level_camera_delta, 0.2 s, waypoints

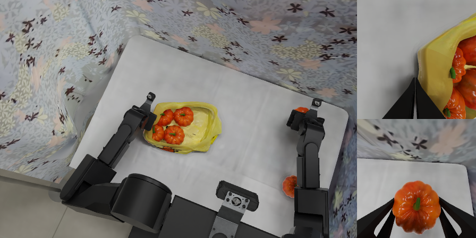R 496 1195 368, 17 80 58, 95 1 -30, 76. L -120 1248 385, 17 93 34, 89 0 -46, 1. Camera 1297, 1 96 29, 100 -1 0

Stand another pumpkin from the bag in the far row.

R566557489496514501489 L500498501501501500499
